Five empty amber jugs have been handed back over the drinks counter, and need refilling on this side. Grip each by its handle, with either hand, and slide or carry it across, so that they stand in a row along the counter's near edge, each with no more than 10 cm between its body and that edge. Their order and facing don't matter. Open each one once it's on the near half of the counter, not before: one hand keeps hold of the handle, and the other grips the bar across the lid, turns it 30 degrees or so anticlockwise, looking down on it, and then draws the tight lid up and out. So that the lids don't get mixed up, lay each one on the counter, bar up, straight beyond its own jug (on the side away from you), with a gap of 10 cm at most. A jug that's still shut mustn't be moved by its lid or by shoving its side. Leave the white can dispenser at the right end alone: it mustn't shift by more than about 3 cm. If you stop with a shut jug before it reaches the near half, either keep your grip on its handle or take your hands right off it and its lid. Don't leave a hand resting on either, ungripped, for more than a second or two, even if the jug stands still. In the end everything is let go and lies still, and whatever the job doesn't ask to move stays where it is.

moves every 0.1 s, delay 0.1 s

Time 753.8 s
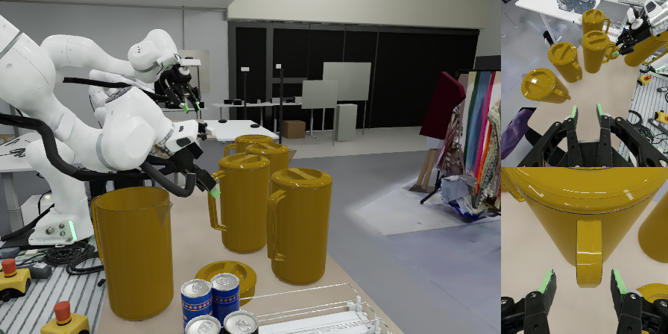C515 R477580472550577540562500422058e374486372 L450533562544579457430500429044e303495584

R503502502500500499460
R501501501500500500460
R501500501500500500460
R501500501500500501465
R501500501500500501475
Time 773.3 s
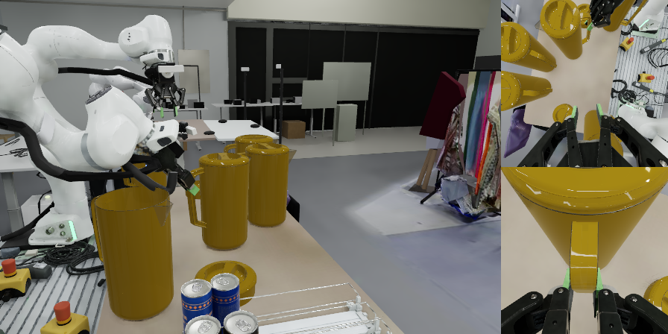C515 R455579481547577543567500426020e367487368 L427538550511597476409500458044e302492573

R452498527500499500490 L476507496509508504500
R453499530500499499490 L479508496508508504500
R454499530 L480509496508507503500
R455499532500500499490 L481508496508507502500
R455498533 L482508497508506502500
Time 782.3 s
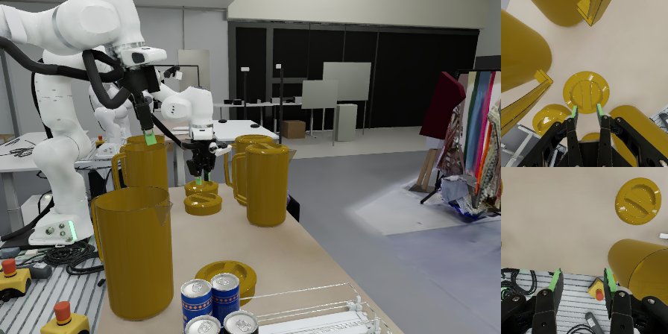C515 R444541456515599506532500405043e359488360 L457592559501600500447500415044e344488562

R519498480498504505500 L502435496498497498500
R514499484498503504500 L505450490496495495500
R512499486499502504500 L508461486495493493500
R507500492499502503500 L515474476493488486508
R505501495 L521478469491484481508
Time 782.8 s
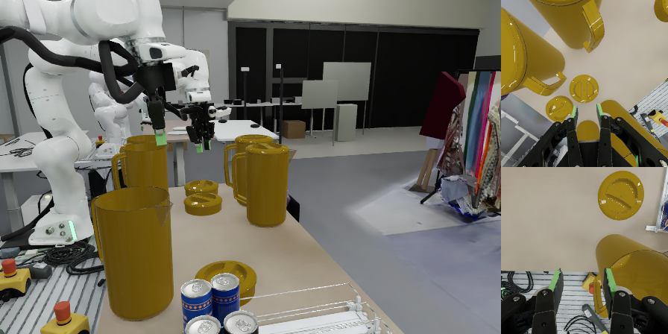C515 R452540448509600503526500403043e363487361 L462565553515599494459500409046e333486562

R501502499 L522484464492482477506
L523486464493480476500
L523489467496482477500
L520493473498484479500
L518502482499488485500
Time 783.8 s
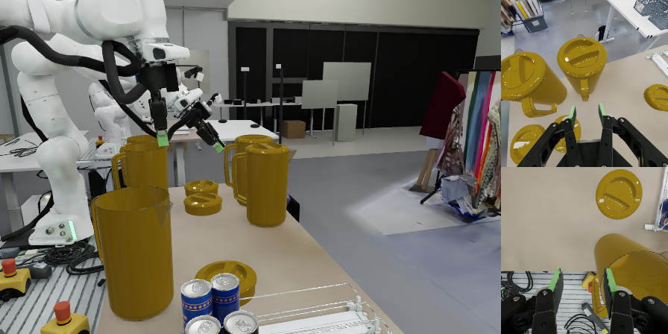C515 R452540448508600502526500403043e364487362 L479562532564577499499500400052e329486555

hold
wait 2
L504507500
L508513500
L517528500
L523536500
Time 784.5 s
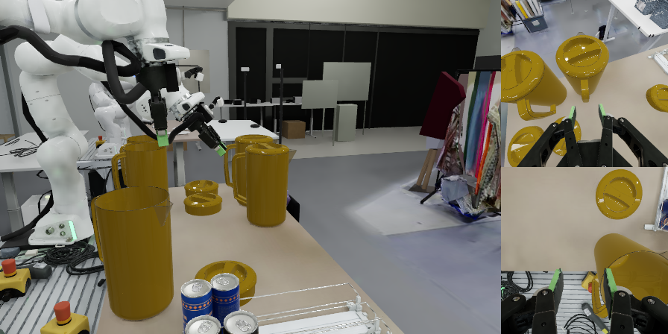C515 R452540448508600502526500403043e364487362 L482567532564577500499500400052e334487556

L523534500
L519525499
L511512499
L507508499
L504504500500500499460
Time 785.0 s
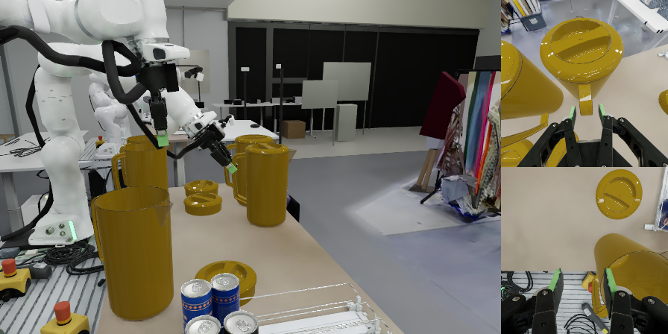C515 R452540448508600502526500403043e364487362 L490579532564577500499500400052e347488558

L503502500500500499460
L502501499500500500460
L501500499500500500460
L501501500500500500470
L500501500500500500478
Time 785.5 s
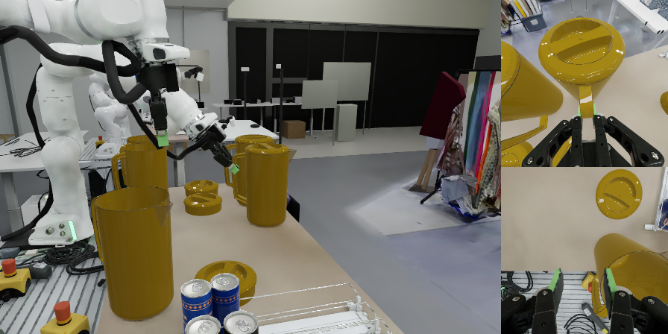C515 R452540448508600502526500403043e364487362 L491580532565576500499500400020e348488558

L500501500500500500480
L500501500500500500480
L497500495500499500480
L493500489
L483498475500499501490
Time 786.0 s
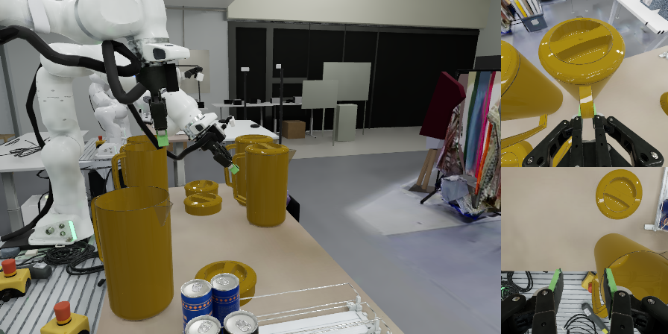C515 R452540448508600502526500403043e364487362 L490580530565576500500500400020e346488557

L476497466499498500490
L467496458
L463497456500498500490
R498499501500496500500 L459498458501499500490
R496499502500493501500 L457498460501501500490
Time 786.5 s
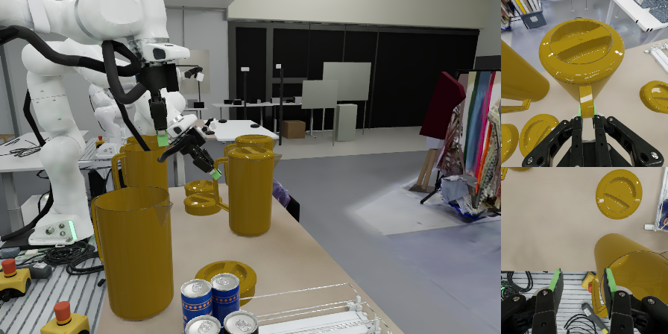C515 R452540448508600502528500404043e364487362 L472579509564577502502500400020e335487552

R491498505499485501500 L454499465500503500490
R488498508499477502500 L452499468499503500490
R483498510500471502500 L450499469499504500490
R482499510500467502500 L449499469500505500490
R481501511499466502500 L449499470500506500490
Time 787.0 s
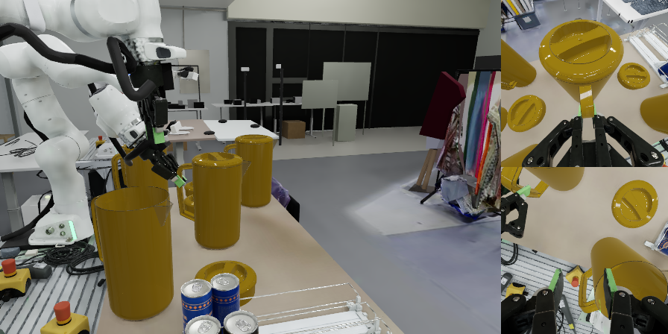C515 R445539452505600504569499427043e366486360 L447579490564577497495500400020e316488551

R480503511498466502500 L449499471500506500490
R482505511498466502500 L449499471500506500490
R482506511499466502500 L449499471500506500490
R483510510499468501500 L451500472499506500490
R484513509499470501500 L453501474499505500490
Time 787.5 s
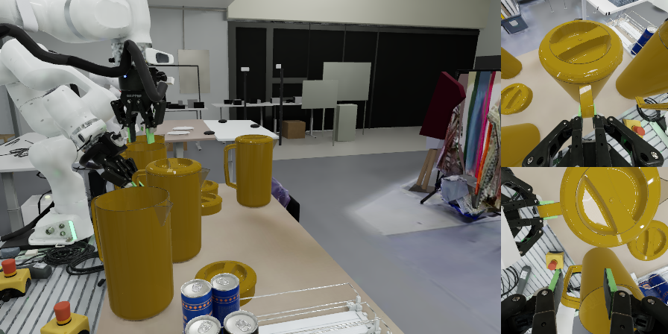C515 R433543458500600501600500490043e369486358 L417579473564576488482500402021e300492557

R488517507499477500500 L464501479500504500490
R492519506499484500500 L472501483500503500490
R497517503500491500500 L484501489500502501490
R499513502501496500500 L488501493
R501505500 L494500497
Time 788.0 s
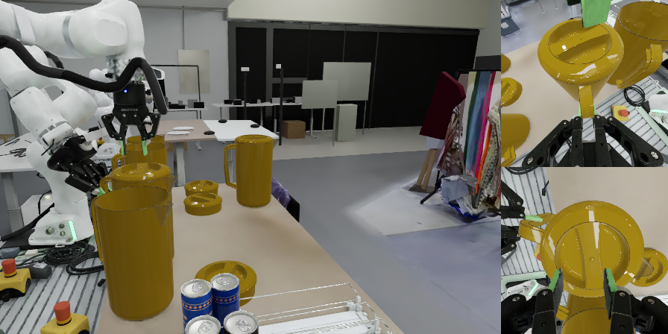C515 R431551460500600499599501512043e370486358 L406580466563577486478500402021e295494560

L497499498
hold
hold
hold
hold
hold
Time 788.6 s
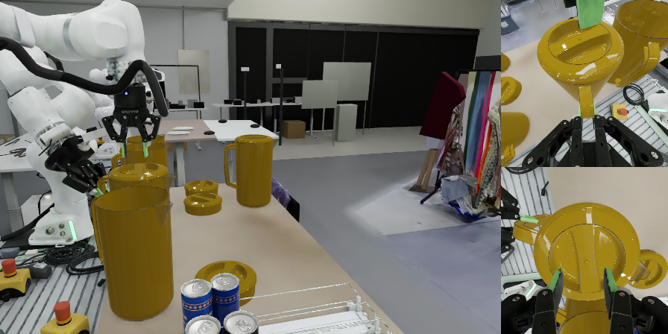C515 R430551460500600500599500512043e369486357 L406580466563577486478500402021e295494561

hold
R500503501500498500500
R501504501500495500500
R502512503500492500500
R503518504500490500500
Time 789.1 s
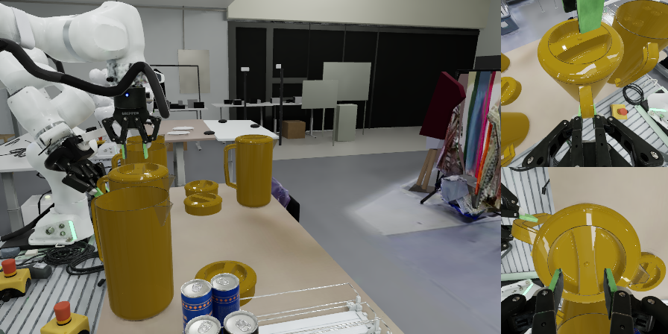C515 R431553460500600500598500520043e370486357 L406580466563577486478500402020e295494561

R502521503500494500500
R502518501500498499500
R500511500
R500508500
R500503500499500500460
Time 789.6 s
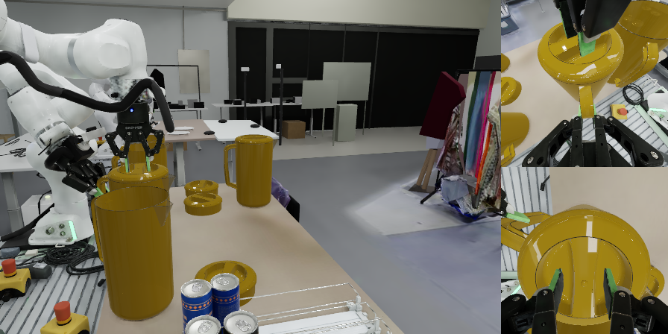C515 R431561461500600500597500525042e370486358 L406580466563577486478500402020e295494561

R501502500499500500460
R501501500500500500460
R501500501500500499469
R500500500500495499478
R500500500500491500478
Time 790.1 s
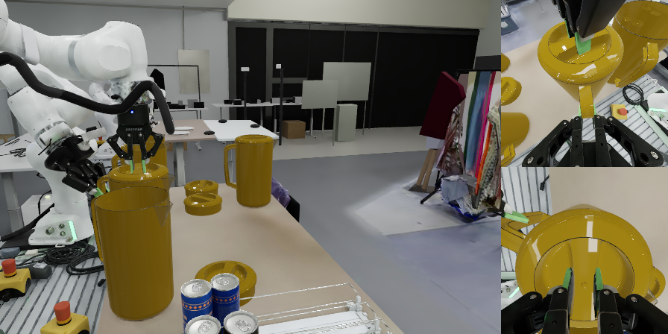C515 R431562461500600500595500530021e371486357 L406579466563577486478500402020e295494561

R500500500500482500478
R501500500500473500490
R501500500499474500490
R501500500499477500490
R501500500500484500490
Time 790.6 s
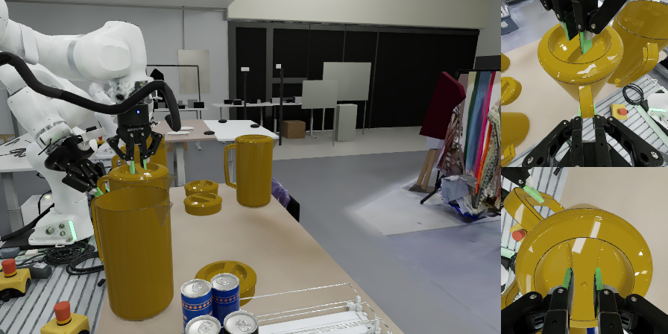C515 R431562461500600500575500566021e372486356 L406579466563577486478500402020e295494561

R501500500500491500490
R501496500500496499490
R501491500
R501480500
R501471501
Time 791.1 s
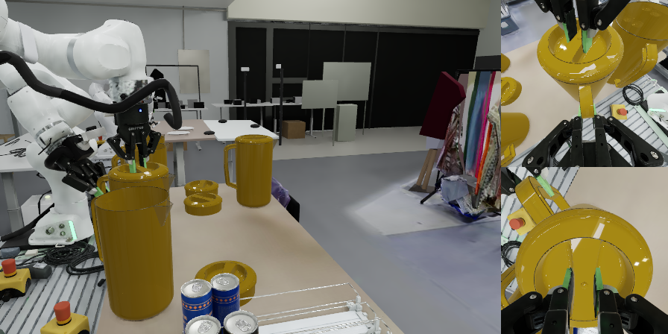C515 R431557461500600500570500572021e372486356 L406579466563577486478500402021e295494561

R502472501 L499504501
R501480498
R500494499
R501497500
hold
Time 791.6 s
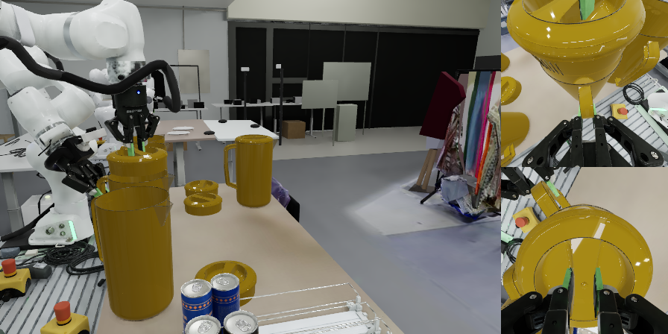C515 R431551461500600500570500572021e372486355 L405580466562577486478500403021e295494561

hold
hold
hold
hold
hold
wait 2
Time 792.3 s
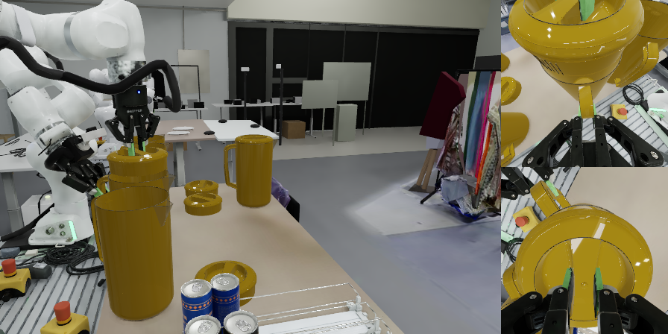C515 R431551461500600500570500571021e373485356 L406580466563577486478500402020e295494561

hold
R506499502 L500500500500501500532
R513498505 L500500500500501500532
R531497510 L500500500499500500531
R545495514 L500501502500500500523
R558497518 L498495502500500500515
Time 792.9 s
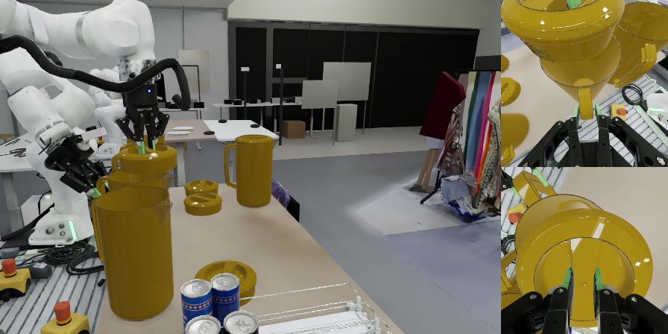C515 R443549465501600500570499571021e379485363 L406579465563576485477500403045e294495562

R561499519 L496489503500500500506
R560510517 L491472504
R558519515 L488460504
R550535512 L493454509501499501500
R543545509 L498459513501498502500
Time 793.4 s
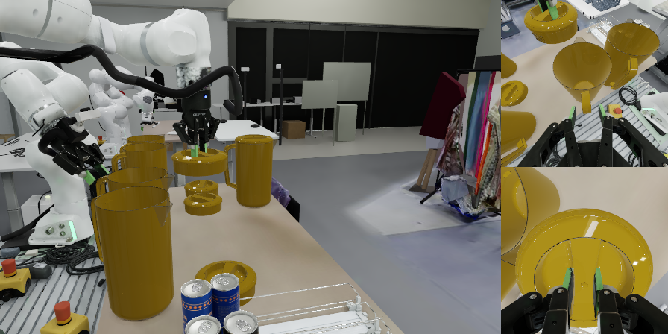C515 R474558473500600499570500571021e395488379 L403562467564575485478500402052e290497568

R528556505 L512469523501495502500
R519560503 L520476531500494502500
R508564501 L531487545500492501500
R504564500 L536493553500492501500
R501561499 L537500556501492500500
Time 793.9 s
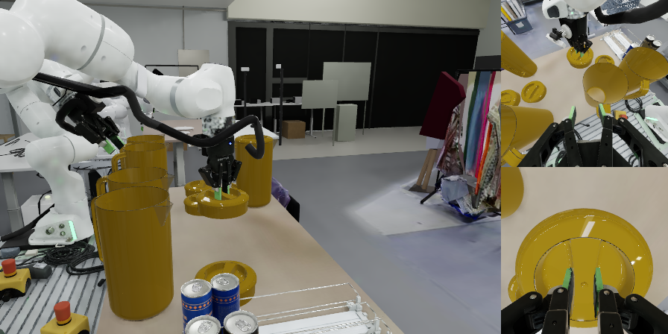C515 R483591474500600499570501571021e405492388 L416550487564577494491500400052e287499572

R501558500 L536502554500492500500
R501546500 L536505554500492500500
R501536500 L537505555500493501500
R500522500 L537506554500493501500
R500516500 L538506553500493501500
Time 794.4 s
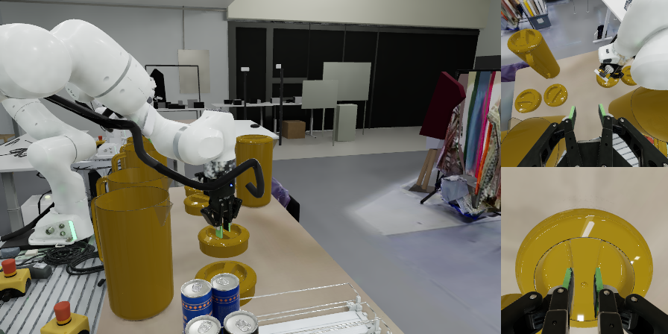C515 R483615474500600499570500571021e411496394 L438551520564577505509500400052e289498567

R500510500 L538506553501493500500
R501506500 L537506553500493500500
R501502500500500500522 L537507553500493500500
R500501500500500500522 L538507553500493501500
R500501500500500500522 L538509551500493501500
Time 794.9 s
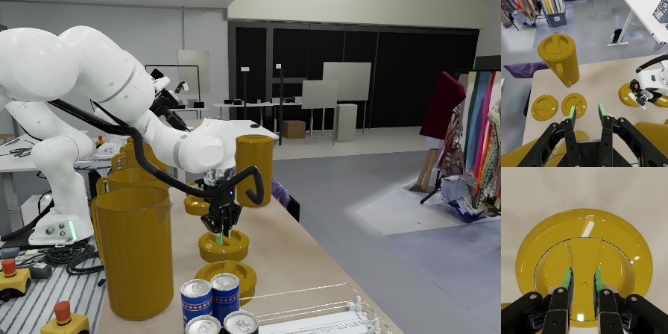C515 R483617475500600500570500571033e412497395 L458553549563576515523500403052e302492561

R500500499500500500515 L537511548500494501500
R501500499500500500505 L529515537500495500500
L524517527500497500500
L514516512
L508513506
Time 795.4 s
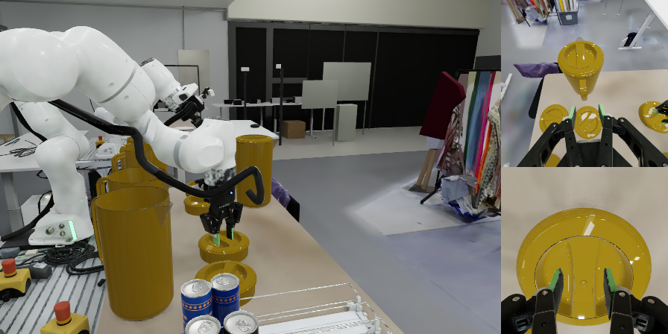C515 R483617474500600500570500571043e412497395 L470560565562576519530500404052e315488559

L502507500
L500504500
L499503500
L499503500
L499503499
L499503499
L499503499
L499503500
L499503500
L500502500
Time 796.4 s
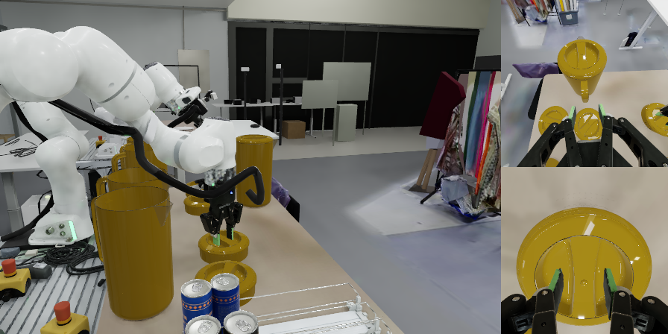C515 R483617474500600499570500572043e412497395 L471561565562576519529500404052e318487560

L500502500
L500502500
L500502500
L500502500
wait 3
R500494500 L503507501
R500488500 L507514502
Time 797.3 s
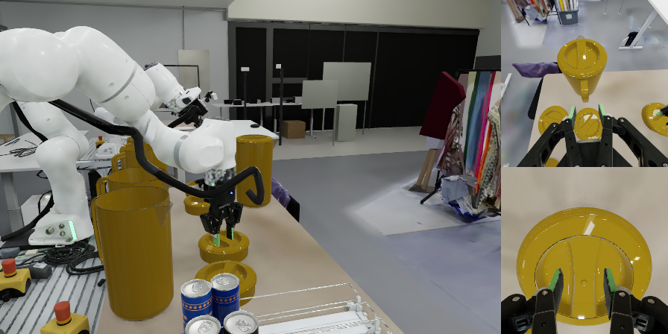C515 R483617474500600500570500572043e411497394 L471562565562577519529500404052e321487560

R499472500 L515527505
R499461499 L521536506
R499445499 L521533506
R499437499 L518524505
R499432500 L511510503
